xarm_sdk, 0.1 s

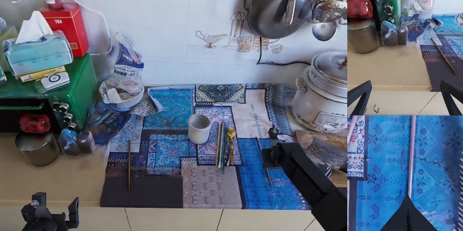R 569 -373 50, 38 3 -93, 6 -100 -1, 0. L 369 322 126, 93 -1 -35, 0 -100 2, 100. Camera -2 -21 872, 70 1 -71, 1 -100 1
right.set_servo_cartesian([569.2, -373.3, 50.1, -179.6, -22.2, 3.1])
right.set_gripper_position(0)
left.set_servo_cartesian([368.8, 322.1, 125.6, 176.7, -69.2, 3.2])
left.set_gripper_position(847)

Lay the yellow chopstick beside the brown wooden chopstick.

right.set_servo_cartesian([574.2, -349.0, 59.5, -182.7, -19.9, 14.7])
left.set_servo_cartesian([369.0, 322.0, 125.3, 176.7, -69.2, 3.2])
left.set_gripper_position(844)
